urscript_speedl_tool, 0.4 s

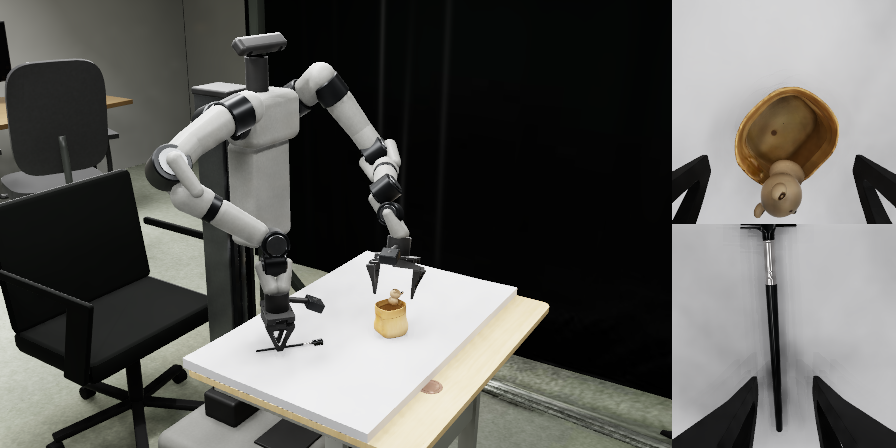R -135 844 1498, 0 100 -1, 27 -1 -96, 35. L 140 759 1596, -11 94 -32, -95 0 32, 89. Camera 864, 0 34 94, 100 0 0

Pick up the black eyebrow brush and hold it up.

speedl(in_tool([-0.002, -0.002, 0.011, 0.00, 0.00, 0.00]), a=5) # right
rq_move(154) # right
speedl(in_tool([0.000, -0.001, 0.005, 0.00, 0.00, 0.00]), a=5) # left
rq_move(3) # left
